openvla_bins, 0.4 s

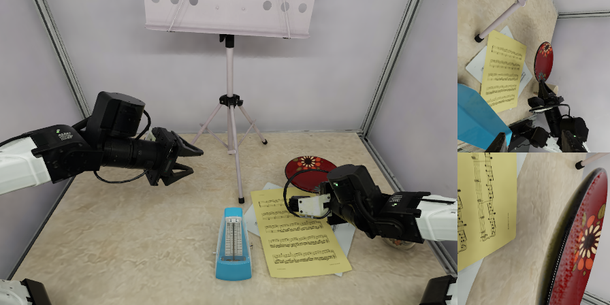R 250 107 694, -9 -10 99, -12 -99 -11, 4. L -78 19 575, 75 13 65, 44 -83 -34, 42. Camera 666, -1 -77 -64

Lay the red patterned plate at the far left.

90 115 107 125 87 95 0 128 128 128 128 128 128 115
